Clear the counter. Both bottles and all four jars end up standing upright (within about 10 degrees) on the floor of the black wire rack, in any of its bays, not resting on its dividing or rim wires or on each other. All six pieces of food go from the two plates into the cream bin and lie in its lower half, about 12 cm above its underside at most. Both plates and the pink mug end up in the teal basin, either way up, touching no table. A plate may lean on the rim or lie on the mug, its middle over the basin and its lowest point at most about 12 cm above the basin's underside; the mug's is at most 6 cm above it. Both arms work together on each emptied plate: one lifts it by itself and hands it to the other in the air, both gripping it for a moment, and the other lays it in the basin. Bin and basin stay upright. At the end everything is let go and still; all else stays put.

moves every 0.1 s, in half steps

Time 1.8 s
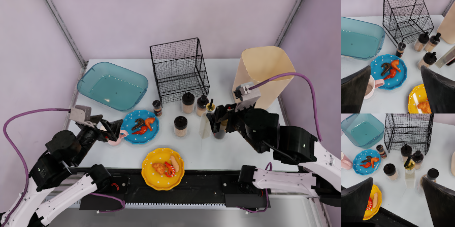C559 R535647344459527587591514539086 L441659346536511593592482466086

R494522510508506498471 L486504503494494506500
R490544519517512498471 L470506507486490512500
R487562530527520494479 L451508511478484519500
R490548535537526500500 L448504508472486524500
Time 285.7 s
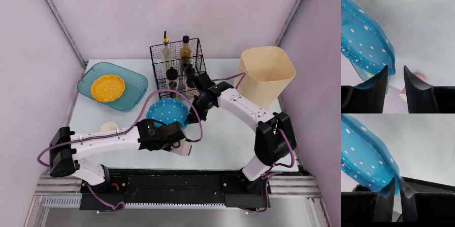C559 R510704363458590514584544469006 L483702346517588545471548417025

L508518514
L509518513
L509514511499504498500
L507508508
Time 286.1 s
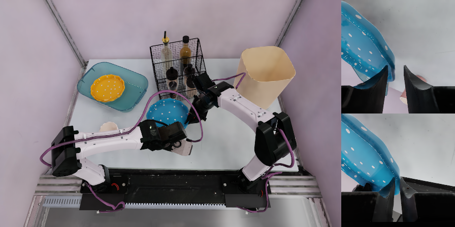C559 R510704363458590514584544469006 L484705347517588545471548417025

L503504505
L503500505
L503500505
L500500504
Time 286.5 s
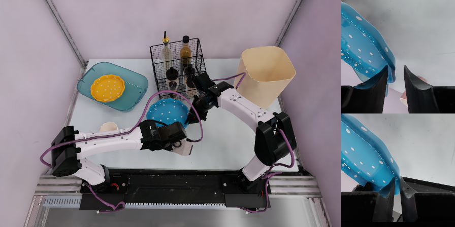C559 R510704363458590514584544469006 L484705348518587545471549418025

hold
hold
hold
hold
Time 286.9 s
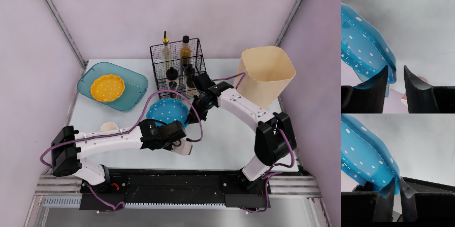C559 R510704363458590514584544469006 L484705348518588544469548418025

hold
L500498500499500498474
L500498500500500500474
L500498500500500500484
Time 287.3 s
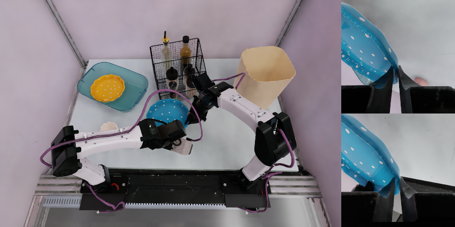C559 R510704363458590513584544469006 L484705349519588544470548417006

L498498496500502500494
L498498496500502500494
L498498496500502500494
L498500496
L498500496
L498498496
hold
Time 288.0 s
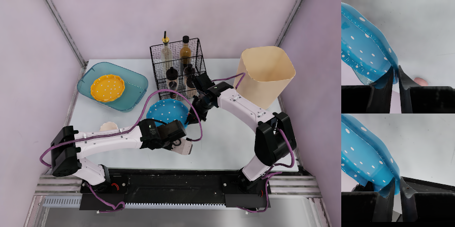C559 R510704363458590513584544469006 L484705348519588544470548417006

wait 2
R498498501501500502521
R498498501503500501521
R501498502502500499518
R508506498 L508488510507498496494
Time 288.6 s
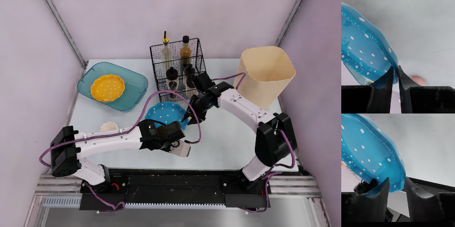C559 R509702363455588514583547470026 L482707346516590540468544416006

R510508497499502494500 L512484514508498493494
R510508497499502494500 L512484514508498493494
R510508497499502494500 L512484514508498493494
R521484493497502495500 L514484513508498493494
R532460487497502495500 L514484513508498493494
R549438485 L512484514508498493494
R561424482 L511486512507498496494
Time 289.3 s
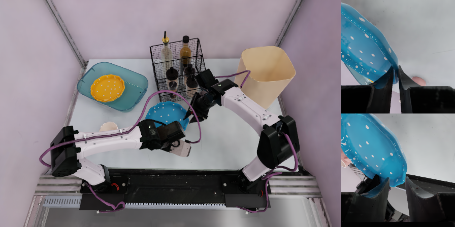C559 R511696364455588517582548469026 L483707347518589541468545416006

R556446481494498494500 L508486510507498496494
R563466477492496493500 L490474524505498497494
R566480475489492492500 L469466535
R576482476489492492500 L445458537502492499494
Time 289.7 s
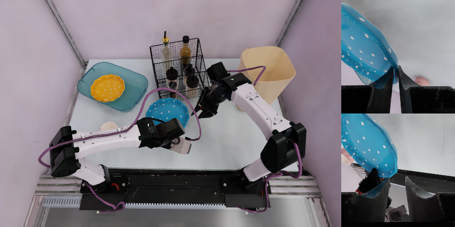C559 R520689364457588518582547467026 L482703350519588544470548418006

R578472480491492496500 L427452533500486500494
R572470476494490497500 L417460519499482503494
R566474475493490499500 L412468510496478505494
R543484474493488499500 L407480515495474507494
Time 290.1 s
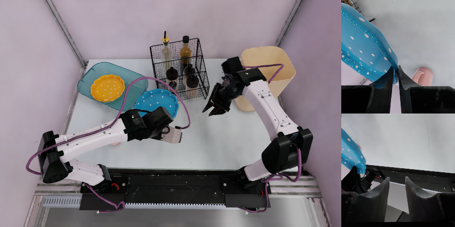C559 R531684364458589519582546466026 L472695355517586548479551417006

R522494474491488500500 L403488524495470507494
R507498476491488500500 L407494535492468507494
R503500480491490500500 L413498541492470507494
R502500483493492499500 L421502548492472507494
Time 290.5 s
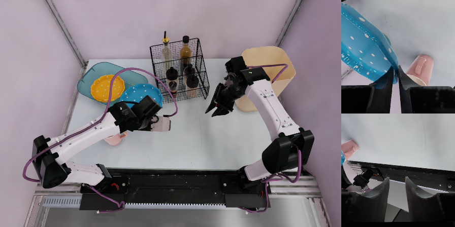C559 R533683363458589517583546468026 L460693361508586550492550414006

R502500487494494501500 L430504550491476505494
R501502490494496501500 L438510553490478503494
R501504493 L442516557489480504494
R501504497 L450524558486482503494
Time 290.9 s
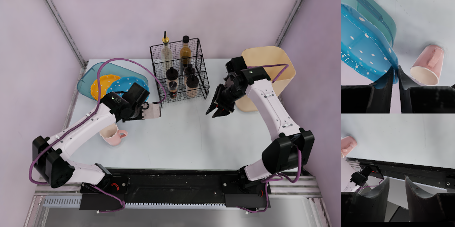C559 R533683361457589515584546470026 L446692372497586550506550414006

R500504500 L456528561487484501494
R499504503 L460526563489484497494
R500504504 L462526567490486494494
R500504504 L463524570493486492494
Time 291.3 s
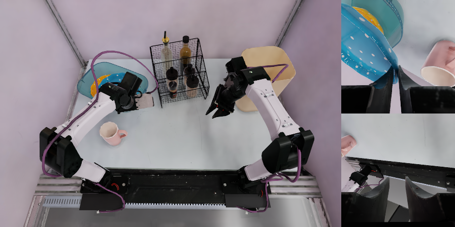C559 R533683361457589514584546469026 L438694380489588547514548413006

R499502503 L464524572493486492494
L467526573495484491494
L467528573495484491494
L465530574495484491494
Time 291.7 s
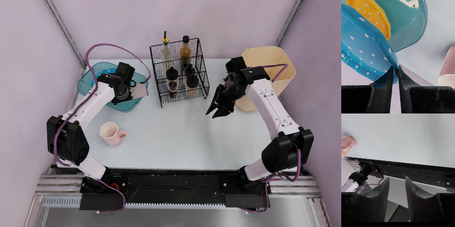C559 R533683361457589513584545469026 L429696392483588544524547415006

L464530572497484490494
L463530573497486490494
L462530571497486490494
L460532572497486490494
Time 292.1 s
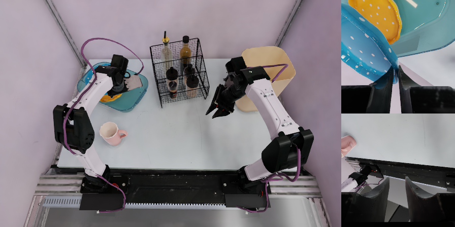C559 R533683361457589513584545469026 L421698403478588542533547418006

L460534572497486490494
L463546566499486489494
L467556560499488489494
L481576540497492490494
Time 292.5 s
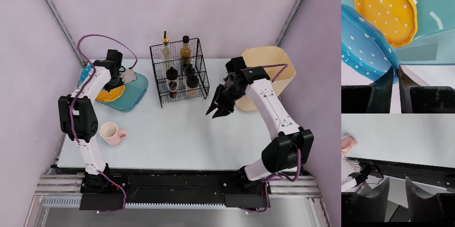C559 R533683361457589513584545469026 L413703413475588540540547421006

L492588527497496490494
L504572516500500491494
L508576507500502491494
L507578501497502490494
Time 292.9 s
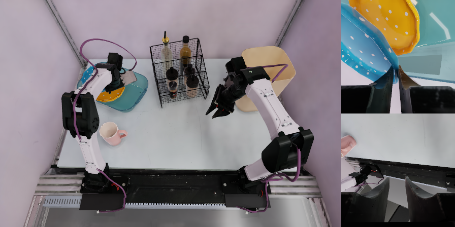C559 R533683361457589513584545469026 L412710416475588541541548422006

L506580499497502490494
L508574498495502491494
L508568498495502491494
L507562496495502491494
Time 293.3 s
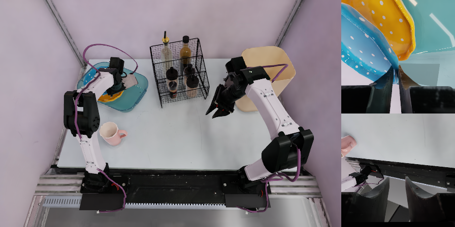C559 R533683361457589514584545469026 L412716416475588541541548422006

L507558496495502491494
L505558493495502491494
L507558492493502492494
L506560490492502490494
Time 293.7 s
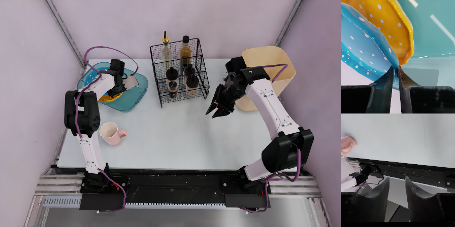C559 R533683361457589514583545469026 L412719417475587542541549423006

L506560490492500490494
L506554490492500490494
L505548488492502490494
L505542488492502490494
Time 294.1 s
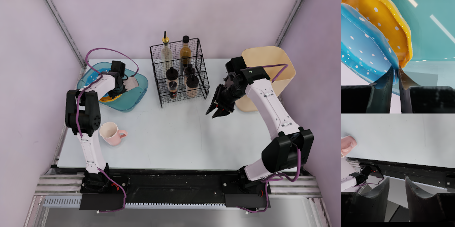C559 R533683361457589514583545469026 L412721417475587542541549423006

L505538488492502490494
L504538486492502490494
L506538485492500490494
L504534486492500493494
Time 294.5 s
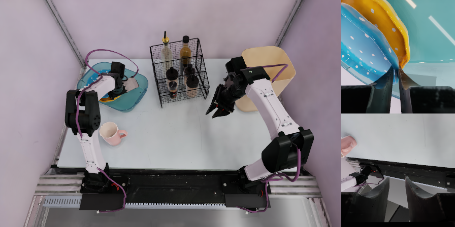C559 R533683361457589514583545469026 L412723417476588542541548423006

L504526491494500494494
L505512497
L504502498
L501496502
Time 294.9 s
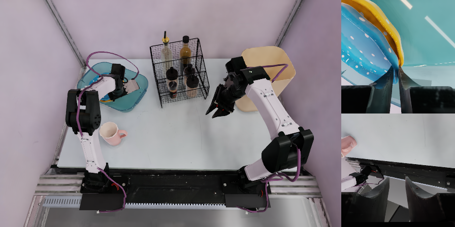C559 R533683361457589514583545469026 L413726415478590539542544421006

hold
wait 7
L500496500500500500520
L500496500500500500520
L499498498500500500518
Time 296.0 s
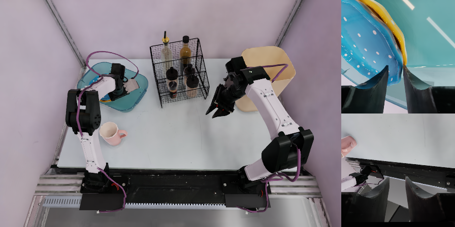C559 R533683361457589514584545469026 L413726417477588541542547422024

L502502492
L504504486493502499500
L504504486492502498500
L504504486492502498500
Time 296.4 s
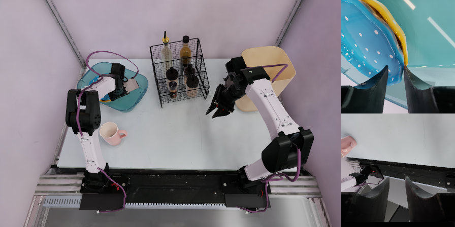C559 R533683361457589514584545469026 L412725417477588541542547422025

L511472478495502498500
L516440471
L517396472
L515366482
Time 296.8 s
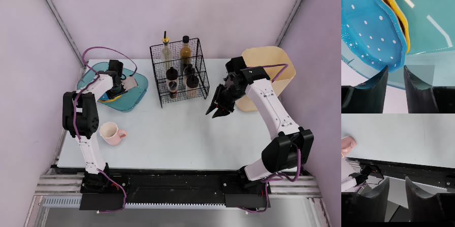C559 R533683361457589514584545469026 L412718414477589540542546422025

L513370474496498493500
L511392457491496489500
L508444420484492479500
L507482400481488469500
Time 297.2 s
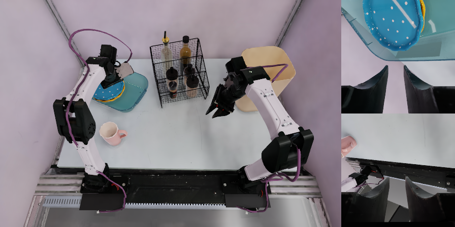C559 R533683361457589514584545469026 L413695413479587545545550426025

L506502391484484463500
L503514389486482458500
L505520392487480457500
L512520397489482456500
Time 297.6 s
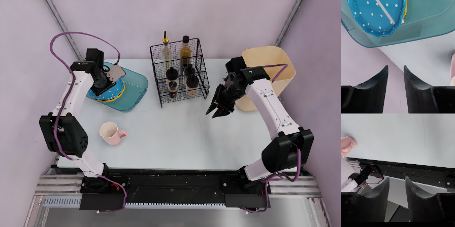C559 R533683361457589514584545469026 L411690398490590543560540430025

L517520402489482456500
L518522404490482453500
L520528404490482453500
L521534406489482451500
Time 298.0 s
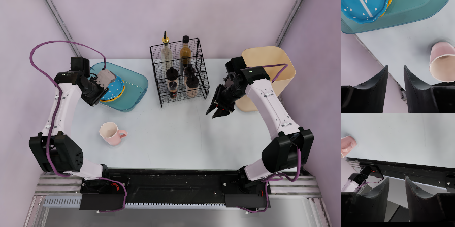C559 R533683361457589514584545469026 L410688381503590544575527440025

L525536434489488463500
L528542443490490465500
L528548452489492467500
L526552452489492467500
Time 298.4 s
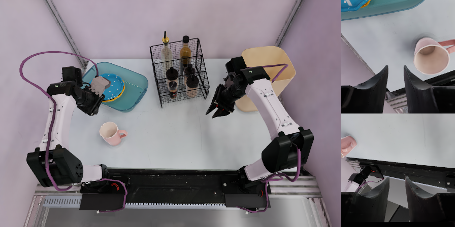C559 R533683361457589514584545469026 L411690371512589543582515445025

L522540465492494473500
L523536476494496476500
L523538480493498479500
L522542481493498479500
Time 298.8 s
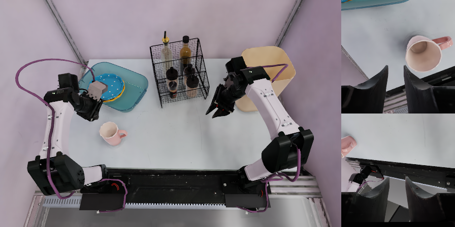C559 R533683361457589514584545469026 L412692366517589543585509449025

L519538485495498482500
L518534490495498482500
L518532492496500484500
L517534493496500484500
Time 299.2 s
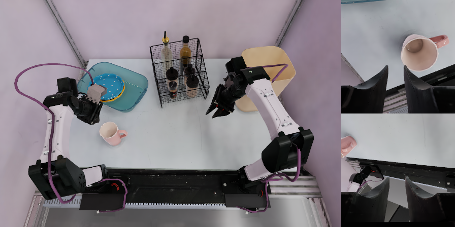C559 R533683361457589514584545469026 L412694364519588543587505451025

L517532493496500484500
L515528498497500486500
L515524503496502489500
L515522506497502490500
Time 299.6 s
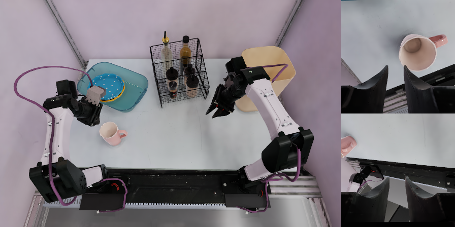C559 R533683361457589514584545469026 L413695363521587544588504452025

L514524504495502491500
L514524504495504491500
L513520502495504491500
L509514504496502493500
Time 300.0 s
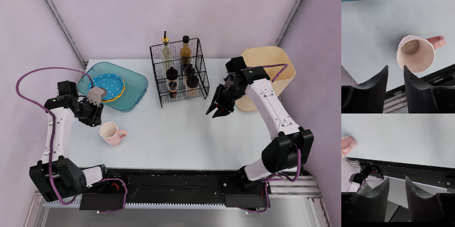C559 R533683361457589514584545469026 L414697363524587543587500451025

L505510504
L501504502
hold
hold
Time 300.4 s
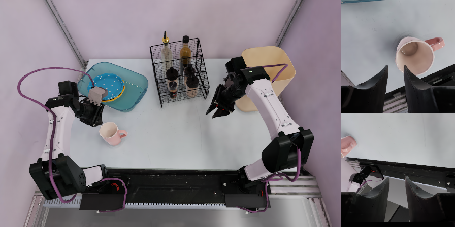C559 R533683361457589514584545469026 L414698363525587542587499451025

hold
L499522498
L500542500
L500560500
L499562507
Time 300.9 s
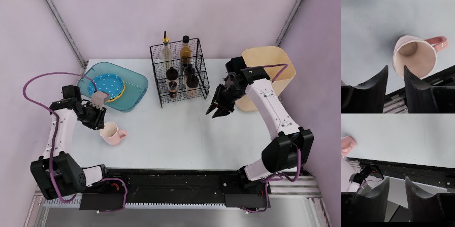C559 R533683361457589514584545469026 L415704362526588540587497451025

L496556514506500503500
L496552518506500503500
L496532518507500505500
L495514516506500503500
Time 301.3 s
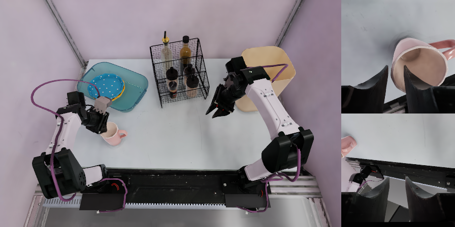C559 R533683361457589514584545469026 L415714362526588540587496451025

L496500514506500503500
L496496509505500504500
L498498505
hold
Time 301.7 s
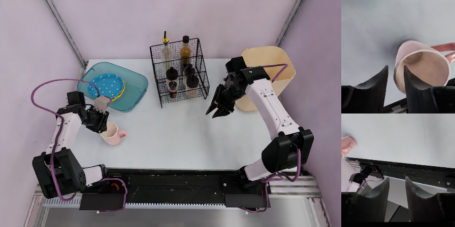C559 R533683361457589514584545469026 L415713364526587542587498451025

hold
hold
L497500499499500503474
L497500499499500503474
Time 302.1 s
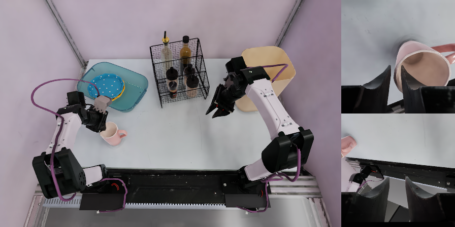C559 R533683361457589514584545469026 L415713364525587542587498451011

L497498499501500502484
L497500499501500502493
L497500499501500502493
L497500499501500502493
L497468499
L497436499
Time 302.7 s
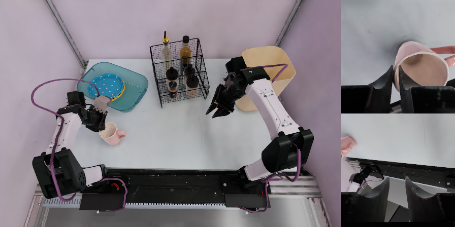C559 R533683361457589514584545469026 L414713363524588541588498452007

L502392512500498500493
L508354532504496498493
L520344553504492495493
L528360560499486494493
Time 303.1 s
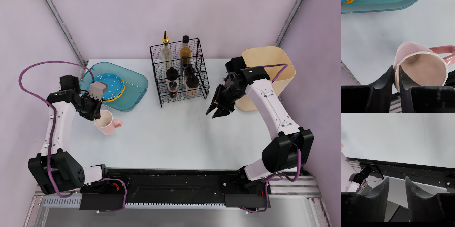C559 R533683361457589514584545469026 L414693370521587545588504452007

L531390560492482490493
L529406561491478491493
L524426564493476492493
L523440567496476493493
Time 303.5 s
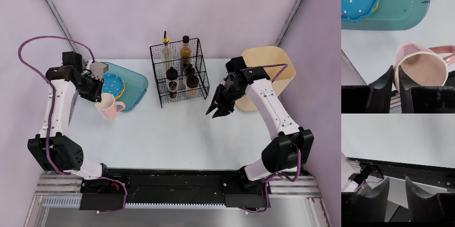C559 R533683361457589514584545469026 L418680382519588544591501458007

L521458571499476494493
L519470576499476494493
L520482582502478495493
L521488587504478495493
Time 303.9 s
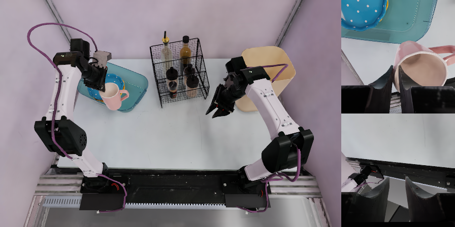C559 R533683361457589514584545469026 L421679394515589542594500467007

L519496588505478497493
L518496591507478496493
L518498595511478496493
L517498598511478496493
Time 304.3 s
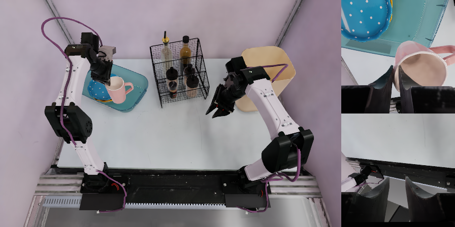C559 R533683361457589514584545469026 L423683404511591541597500474007

L519500597513478495493
L517502598516480496493
L514522575513484495493
L510536556513486495493
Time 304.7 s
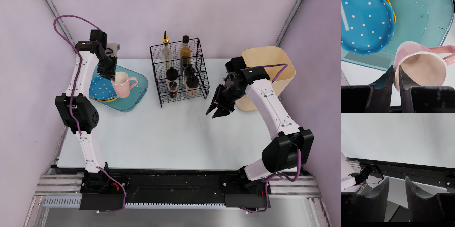C559 R533683361457589514584545469026 L425690417507591542598501482007

L508548539516490496493
L507558528514494497493
L507528526516496496493
L508498532525498495493
